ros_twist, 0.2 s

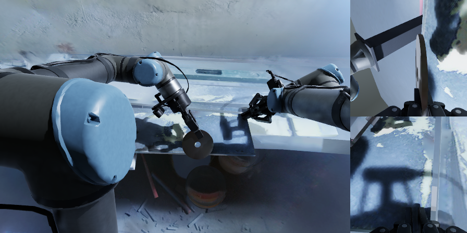R 534 -238 770, -11 76 -64, 99 14 0, 10. L 427 -54 806, -60 -54 -59, 70 0 -71, 7. Camera 80 0 1477, 53 5 -85, 5 -100 -3

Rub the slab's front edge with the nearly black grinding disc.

right_twist: {linear: {x: 0.000, y: 0.000, z: 0.000}, angular: {x: 0.00, y: 0.00, z: 0.00}}
right_gripper: {position: 0.011}
left_twist: {linear: {x: -0.001, y: -0.059, z: 0.000}, angular: {x: -0.02, y: 0.00, z: 0.02}}
left_gripper: {position: 0.000}
